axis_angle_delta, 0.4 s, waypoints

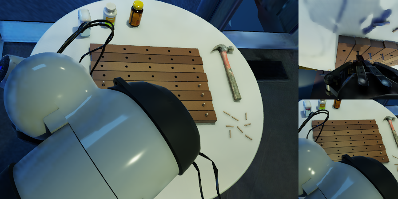R 535 150 52, 18 -69 -71, 97 25 0, 4. Camera 105 192 850, 48 -22 -85, -6 -98 21

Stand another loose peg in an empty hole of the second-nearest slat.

position: 0.0 0.0 -0.4; rotation: 0.97 0.14 -0.20 0.1; gripper: 0.0
